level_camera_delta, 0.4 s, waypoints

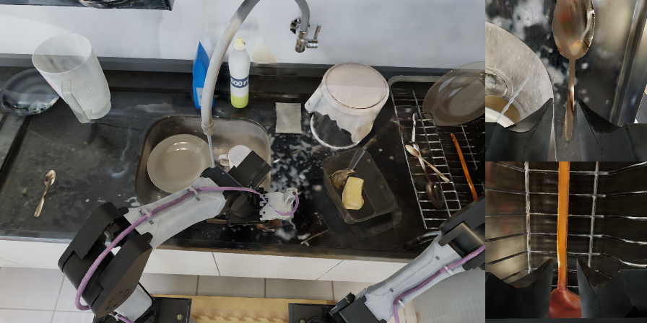R 641 764 378, 3 84 54, 100 -5 3, 25. L 9 801 272, 36 93 6, -3 7 -100, 24. Camera 849, 1 88 48, 100 -1 0

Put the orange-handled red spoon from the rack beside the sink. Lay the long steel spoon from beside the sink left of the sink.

R502504493498503501501 L507492502502503498501
